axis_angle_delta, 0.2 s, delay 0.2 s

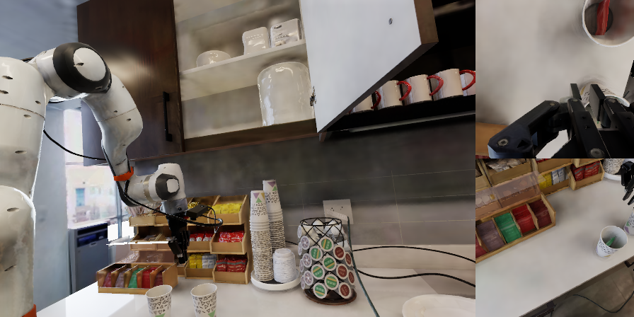R 470 153 200, 8 -3 -100, -83 -56 -5, 16. Camera 12 -614 469, 71 69 8, 70 -71 -10

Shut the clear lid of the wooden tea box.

position: -1.8 5.8 1.9; rotation: -0.41 -0.91 -0.04 4.4; gripper: 1.6
